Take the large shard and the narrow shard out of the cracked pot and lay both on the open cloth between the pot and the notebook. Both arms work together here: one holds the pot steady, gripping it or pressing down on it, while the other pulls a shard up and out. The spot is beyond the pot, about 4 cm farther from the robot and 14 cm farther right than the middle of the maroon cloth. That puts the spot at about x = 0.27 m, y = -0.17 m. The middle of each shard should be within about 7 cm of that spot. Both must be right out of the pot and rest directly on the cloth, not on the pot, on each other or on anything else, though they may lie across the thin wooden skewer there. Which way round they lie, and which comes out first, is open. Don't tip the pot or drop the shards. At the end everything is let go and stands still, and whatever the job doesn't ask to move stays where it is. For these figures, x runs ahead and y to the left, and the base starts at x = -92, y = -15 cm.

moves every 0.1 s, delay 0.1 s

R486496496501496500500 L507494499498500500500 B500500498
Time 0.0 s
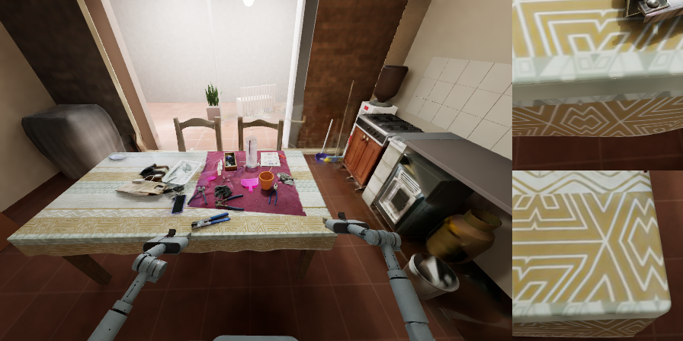C537 R604695395500568574600501499087e609656250 L406706379501567574600500498088e399659234 E500538

R471494491501491501500 L514488500496499500500
R457491485501486501500 L523481501494499499500
R447487482502483501500 L529476501492499499500
R444486482502483502500 L532473502492499499500
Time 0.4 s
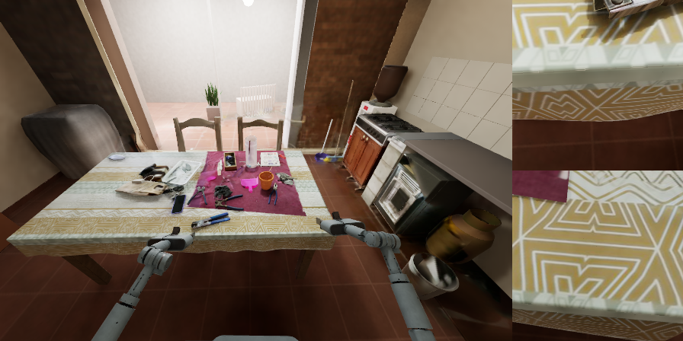C537 R589690392487565575599503515087e611656248 L413702377501574567600499500088e403659238 E500538

R445486482502483502500 L532473502493498499500
R444486481503482501500 L531473502493498499500
R444486481503482501500 L532474501492499499500e507493536
R445486481502483502500 L532473502492499499500e501491539
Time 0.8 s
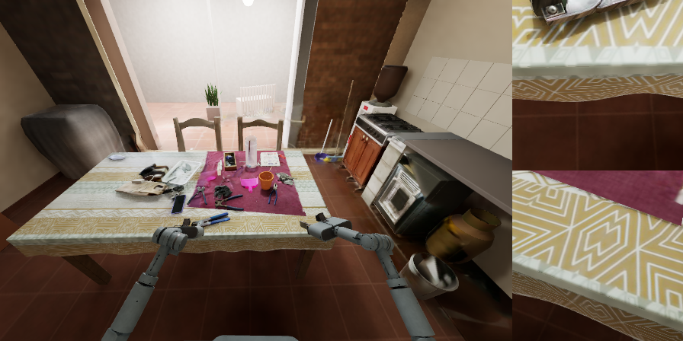C537 R561682382462561570589505544087e613656246 L430690376501583555600497504088e415657252 E500538

R445485482502483501500 L529473503492499500500
R444485482503482501500 L530474502492499500500
R443485482503482502500 L532473502493499499500e509485539
R444485482502483502500 L531473502493499499500e503483541
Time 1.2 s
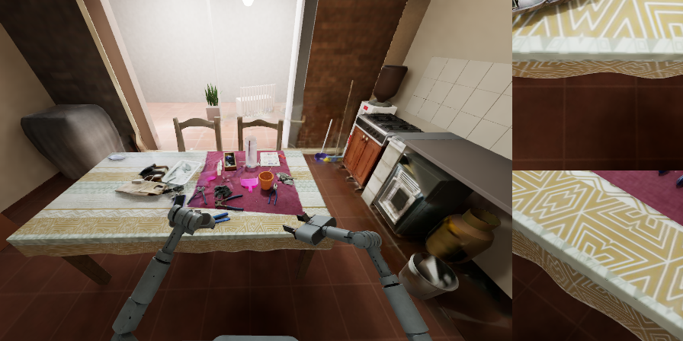C537 R537674375443556560574504567087e612656250 L444680375501590543600496506088e421651268 E500538

R444484483502483501500 L528474502492499500500
R443484483503482501500 L530474502492498499500
R443484482503482502500 L532473502492499499500e510475538
R444485482502483502500 L531473502492499499500e504473539
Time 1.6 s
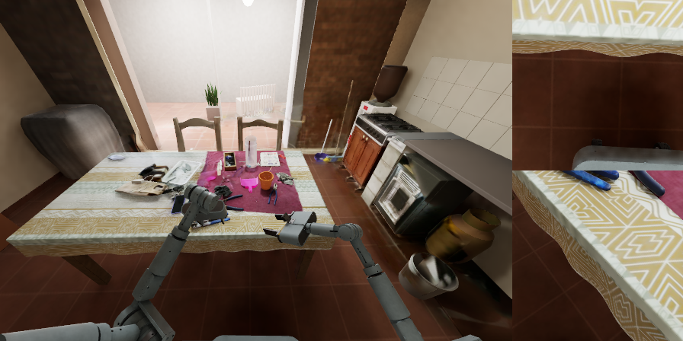C537 R512666367427552544553502585087e606654259 L458669374502595530599495509088e427642283 E500538

R444484482503483502500 L528473503493499500500
R454487486502486501500 L523479502494499500500
R465491489501489501500 L519483501495499500500e501480523
R482497495501494500500 L509491502e492489516
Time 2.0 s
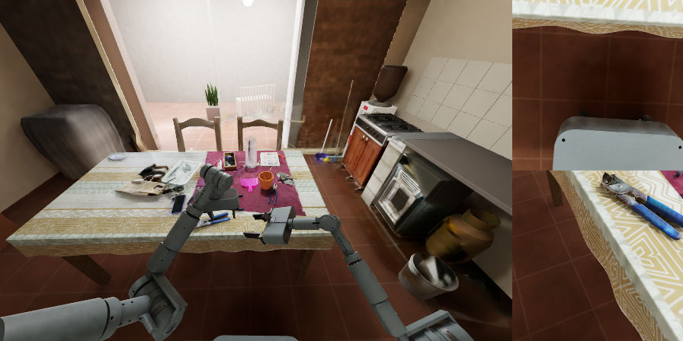C537 R494660361419549531536501593087e600652266 L467661374502598521599496511088e431634293 E500538

R496502499 L499497504
R499503499 L498500501
R500503499 L498500501
R500504499 L498500501
R500504500
hold
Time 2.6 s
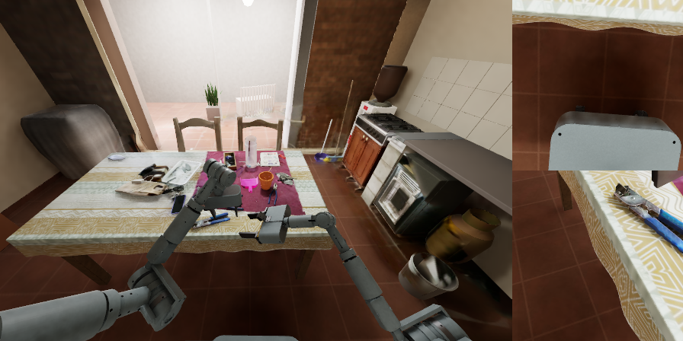C537 R491659360417549528532500595087e598652269 L469659374501598520599496511088e430631297 E500538

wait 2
B505501498
B510502496
B515503494
B518503493
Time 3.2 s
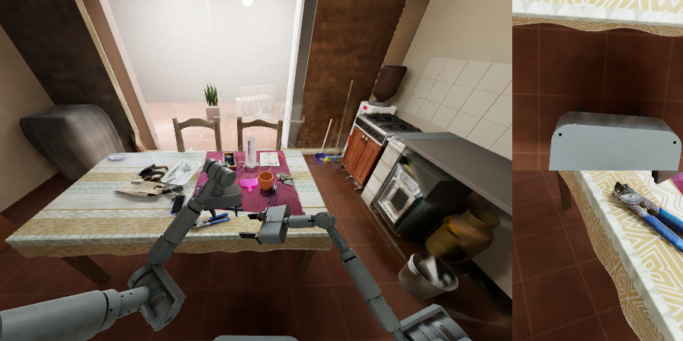C537 R488658360417549528532500595087e595651268 L466658374501598520599496511088e427630297 E500538

B519504492
B519504492
B519504492
B519504492
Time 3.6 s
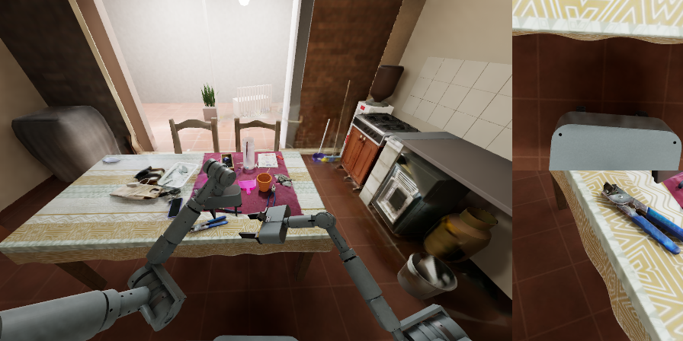C537 R487655363418549529533500594087e593648269 L465656377502598520599496510088e426627300 E500538

B519504492
B519504492
B519504492
B519504492
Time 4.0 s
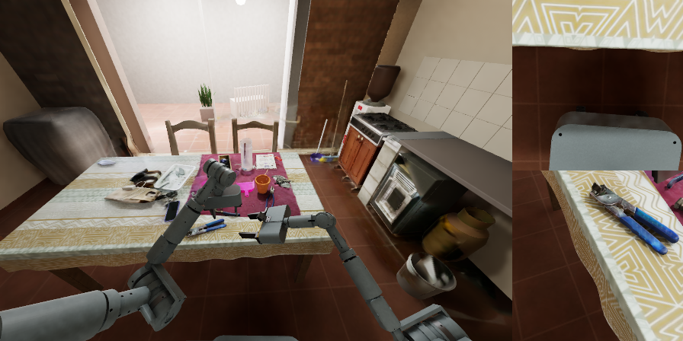C537 R489655364417549528532500595087e596647272 L467655378501598520599496511088e428627300 E500538

B518504492
B518503492
B518503492
B519503492
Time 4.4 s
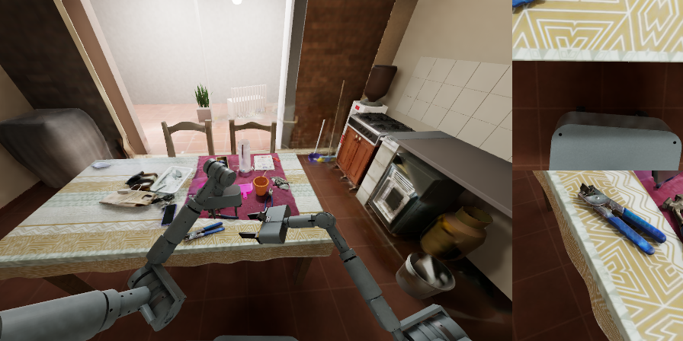C537 R491654364418549529533500594087e597647272 L469655378501598520599496510088e430626301 E500538

B519504491
B519504492
B519504492
B519504492
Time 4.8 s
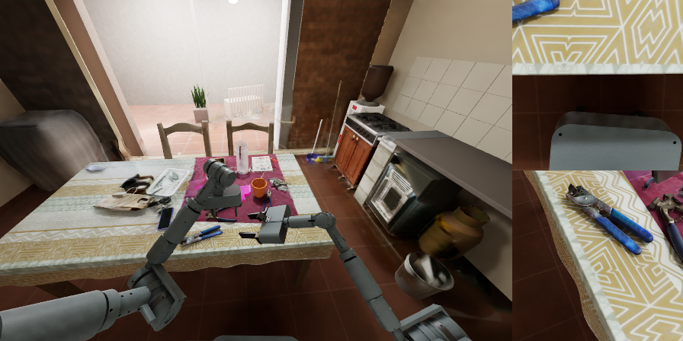C537 R486659359417549528532500595087e594651267 L464659373501598520599496512088e426631295 E500538

B519504492
B519504492
B519504492
B519504491
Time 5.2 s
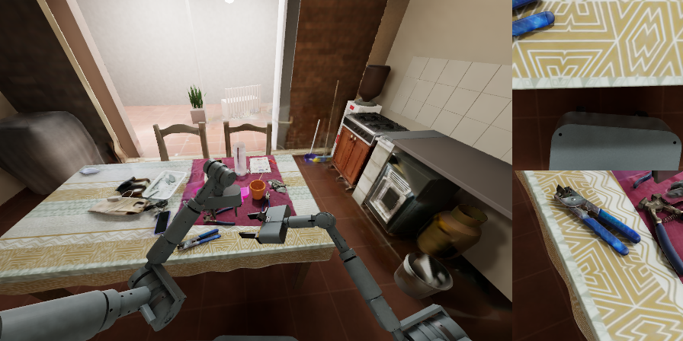C537 R488657361418549529533500594087e595650268 L466658375501598520599496510088e427629298 E500538

B519504491
B519504492
B519504492
B518504492
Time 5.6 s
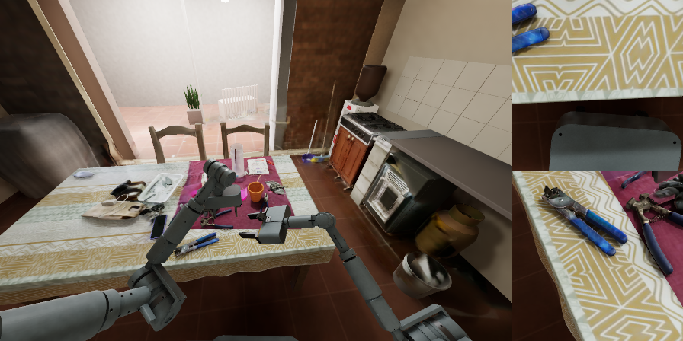C537 R487657362418549529533500594087e594650269 L466658376501598520599496510088e426629299 E500538

B518504492
B518504492
B519504492
B519504492
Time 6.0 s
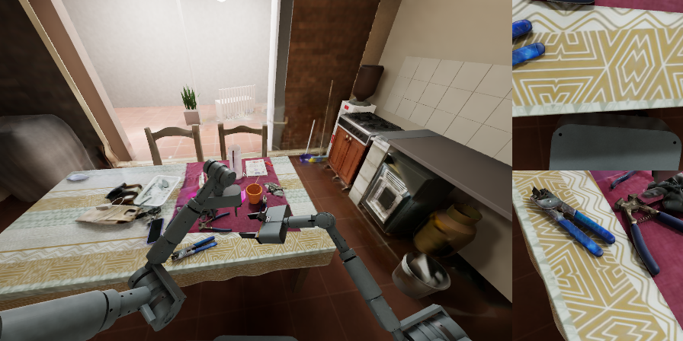C537 R489657362418549528533500595087e595650270 L467657376501598520599496511088e428629299 E500538

B519504492
B519504492
B519504492
B519504492
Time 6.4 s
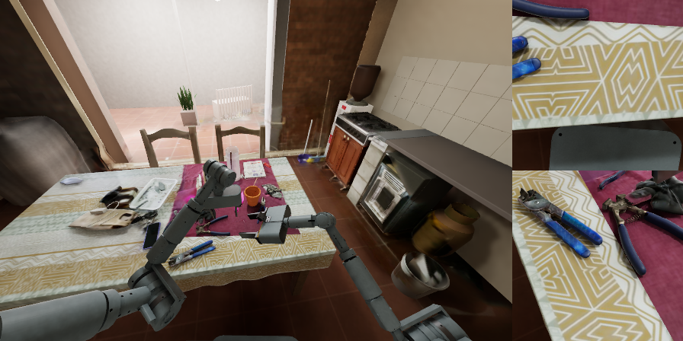C537 R489658361418549528533500595087e595650269 L467658376501598520599496511088e427630298 E500538

B519504492
B519504492
B519504492
B518504492
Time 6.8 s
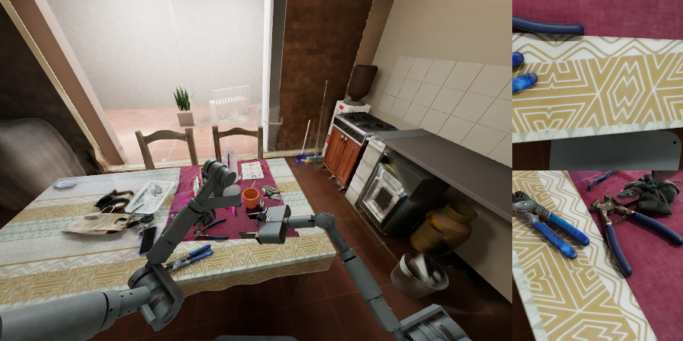C537 R490655363418549529533500594087e597647270 L469655377501598520599496510088e429627300 E500538

B518504492
B518504491
B519504492
B519504492
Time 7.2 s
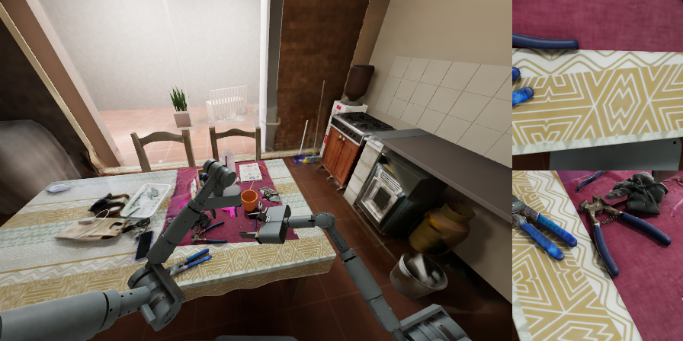C537 R488657363418549529533500594087e594649270 L466657377501598520599496510088e426629300 E500538

B519504492
B519504492
B519504492
B519504492
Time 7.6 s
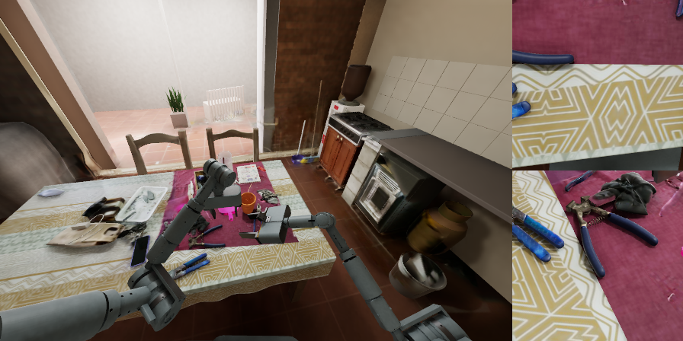C537 R488657362417549528532500595087e596650270 L466658376501598520599496511088e427629298 E500538

B519504492
B519504491
B518503491
B518503492
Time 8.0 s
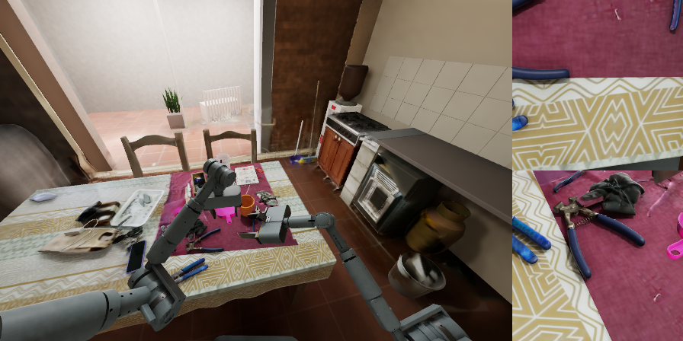C537 R492659362417549528532500595087e599651270 L470659377501598520599496511088e431631299 E500538

B518503492
B519503492
B519503492
B519503492
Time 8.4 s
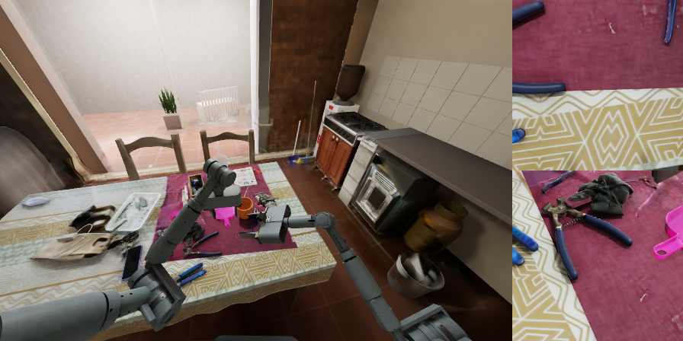C537 R490655364418549529533500594087e596648271 L468656378501598520599496510088e428627300 E500538

B519503492
B519503492
B519503492
B519503492
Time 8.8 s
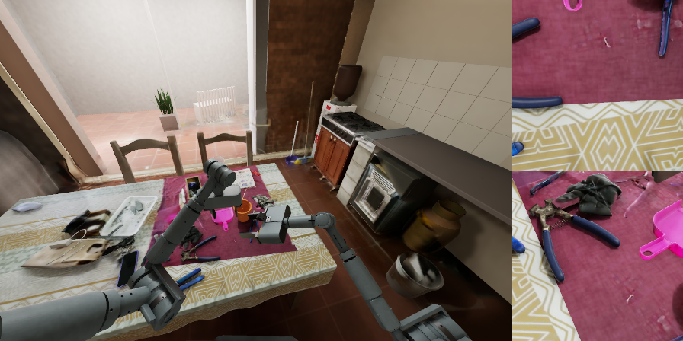C537 R489652357417549528532500595087e597645265 L467652371501598520599496511088e429624294 E500538

B519502492
B519502492
B519502492
B519502491
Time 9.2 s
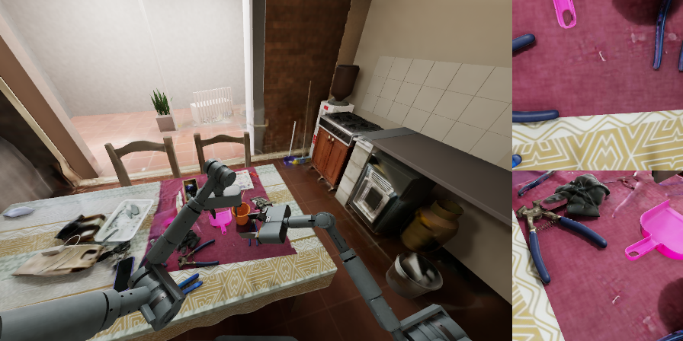C537 R488655361418549529533500594087e594648269 L466656375501598520599496510088e426627298 E500538

B519503492
B519503492
B519503492
B519502492
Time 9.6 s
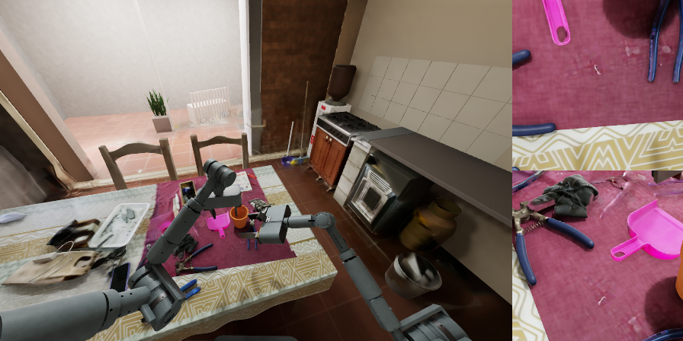C538 R488656360418549531535500594087e592649265 L466657374502598520600496508088e425628298 E500538

B519502492
B519502492
B519503492
B519503492
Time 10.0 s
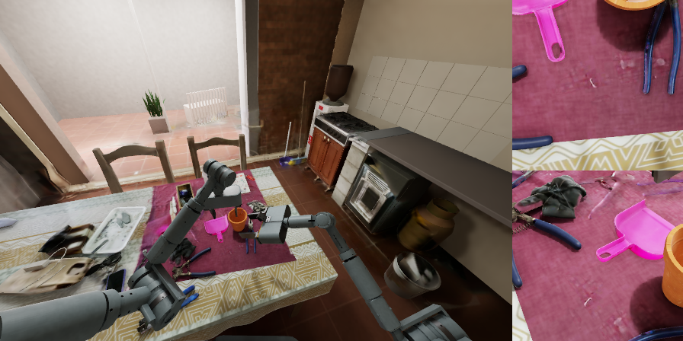C537 R491654362418549529533500594087e597647269 L469655376501598520599496510088e429626299 E500538

B519503491
B519502492
B519502492
B519502491
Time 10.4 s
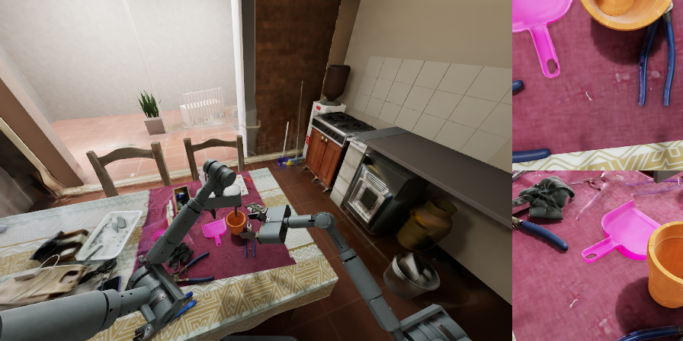C537 R489656364418549529533500594087e596648271 L467656378501598520599496510088e428628301 E500538

B519503492
B519503492
B519503492
B519503492
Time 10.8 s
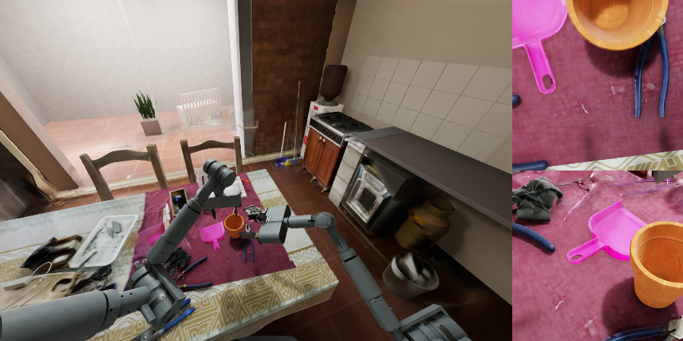C538 R489658359417549528532500595087e596651267 L467658373501598520599496511088e428630296 E500538

B519502492
B519502492
B519502492
B519503492
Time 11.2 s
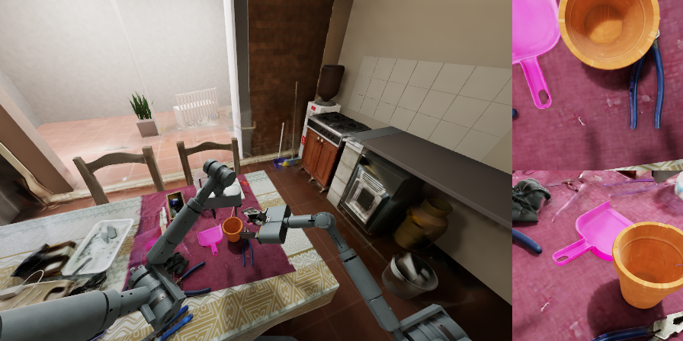C536 R486656358418549529533500594087e592649265 L464656373502598520599496510088e424628296 E500538

B519503492
B519503492
B519503492
B519502492
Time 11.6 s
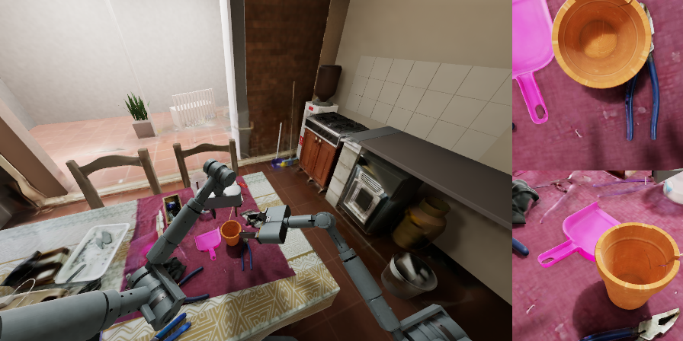C537 R492656361418549529533500594087e598648268 L470656376501598520599496510088e430628299 E500538

B519502492
B519502491
B519503491
B515502494
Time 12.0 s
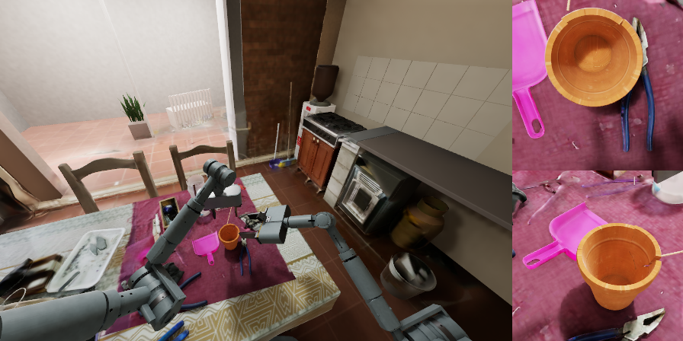C537 R488658359418549529533500594087e594650266 L466658373501598520599496510088e426630296 E500538

B510501496
B505500498
hold
hold
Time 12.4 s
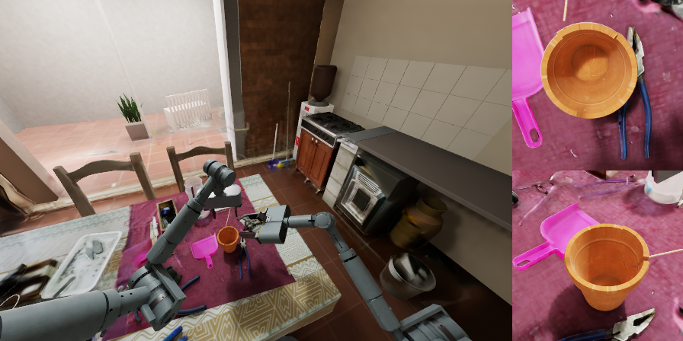C537 R492654364417549528532500595087e599647271 L471654378501598520599496511088e431626300 E500538

hold
R497506502499506500489 L497503500499500499493
R495510505497511500489 L495507499498499498493
R493516507495515499483 L492511498498498497489e478503504
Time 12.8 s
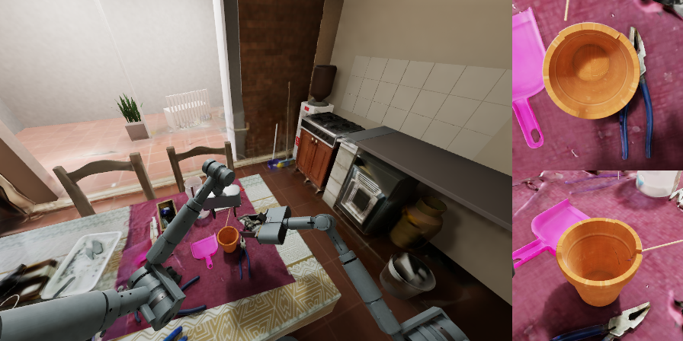C537 R492657365421551534540502592077e597648268 L469656378502598519599496512082e429627300 E500538

R491520511495520499485 L489514497497498497490e471503505
R489521510495521499482 L485515498496499498487
R489521509494521499485 L488515498496499497490
R489520509494520499492 L488515498496498497494
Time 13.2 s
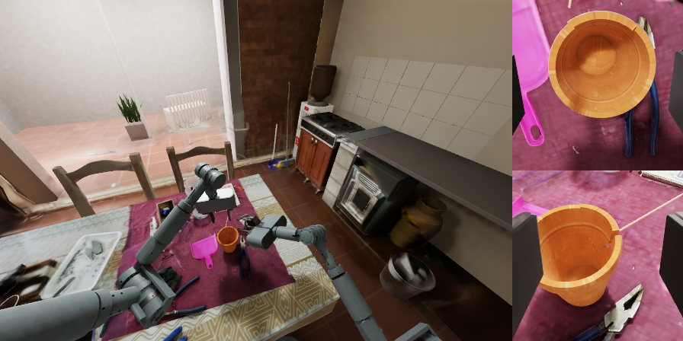C537 R489666370436556553568508573050e584649260 L465662377507599514599491514064e421628301 E500538

R489520510494520499495 L488515497496498497500e478502501
R488520510495521499500 L488514497496498496500e475502501
R488520509495521499500e463490492 L486514498496498497500
R488520508494521499500e467488501 L488515498496498497500
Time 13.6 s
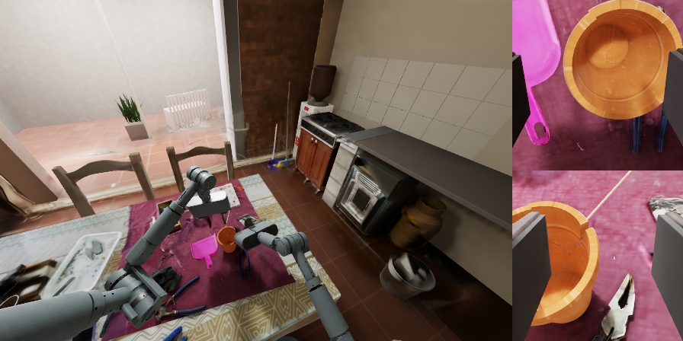C537 R485676375457562566588513545046e566646253 L460668375512599508598487518060e414630300 E500538

R489518511495520498500 L488515497496498497500
R489514508496516499500 L490512497497499498500e486502498
R491510506497512500500e485489514 L493509498498499498500e486501500
R495505503498506500500e500497514 L495504500
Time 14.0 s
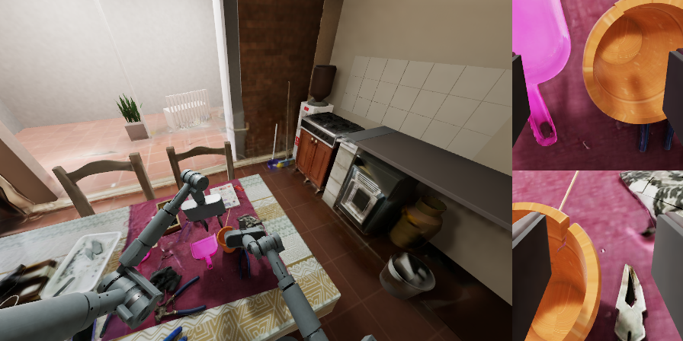C537 R481683379476567570597514520045e555641254 L456673375516599503597484520060e411631299 E500538

R499499502 L498501500
hold
hold
hold
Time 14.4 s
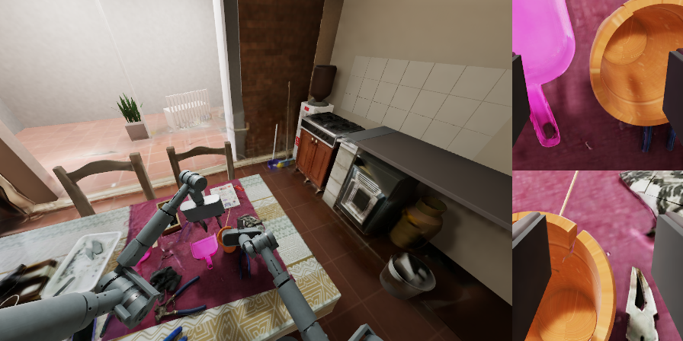C537 R481683380477567570597514519045e555640257 L455674374516599503597484520060e409631299 E500538

R499508500
R498517500
R498520499500499499494e514504512
R499520499500499499494e518505516
R501516502
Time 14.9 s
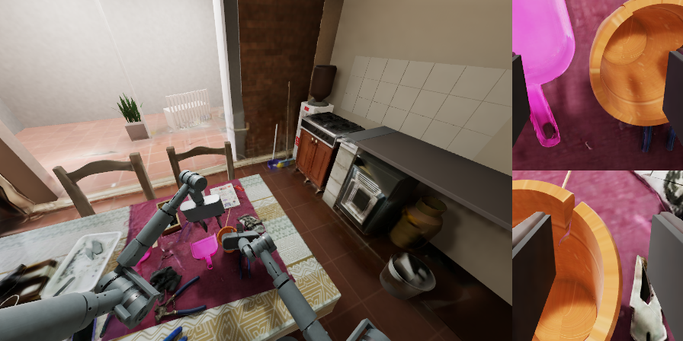C537 R480690379477568570597513519041e557641259 L455674374516599503597484520060e409631299 E500538

R500513501
R499506500
Re506501506
Re506501506
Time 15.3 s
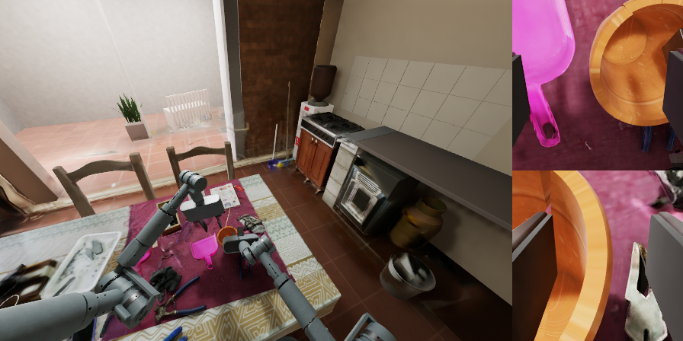C537 R480695379477568570597513520040e559642261 L455674374516599503597484520060e409631299 E500538

hold
hold
hold
R500501501500500500487 L501504499
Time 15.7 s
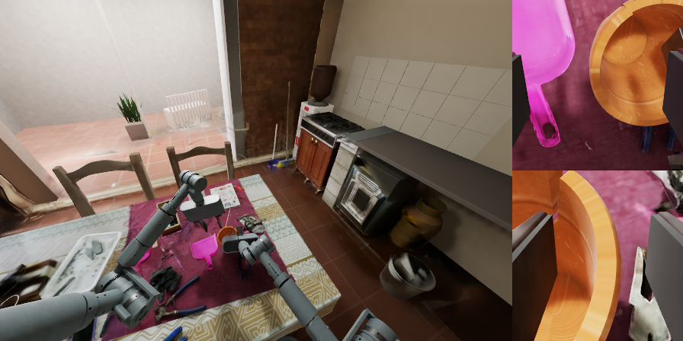C537 R480694380477567570597512520040e560642263 L455674374516599503597484520060e409631299 E500538

R499501502500500500487 L502508499
R499500501500500500488 L502513498500500500491
R500500500500500500490e511501511 L503516497500500500491
R500500500500500500489e513501514 L503518497499500500492
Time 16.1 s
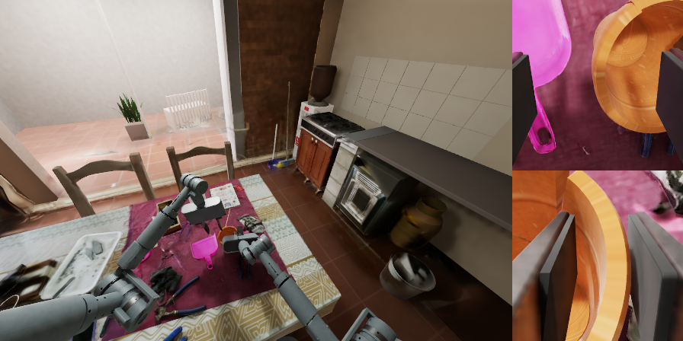C537 R479694380477568570597513520020e561642263 L456678374516599503596483521053e409632298 E500538

R501499502501500499491 L503518497499500501494
R501500501500500500482 L503517497500500501492
R500501500500500500482 L503518497500501500493e493503496
R500502500500500500482e511500512 L503518497500501500493e493503497
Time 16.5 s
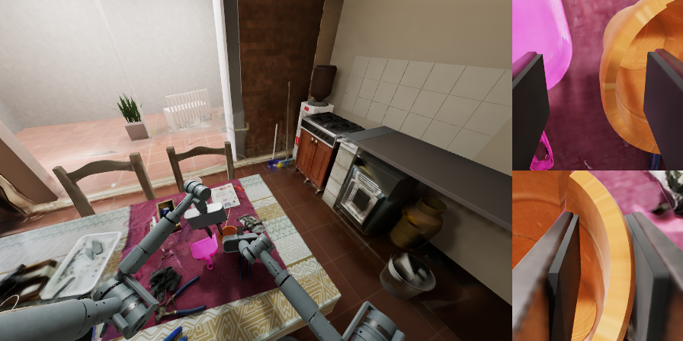C537 R480694380477567570597512520018e564642267 L458686373516599503597484520041e409634295 E500538

R500503500e512500514 L501517497500500501494
R502504502 L502514497499500500495
R501504500 L502511498
R501503500 L501505499
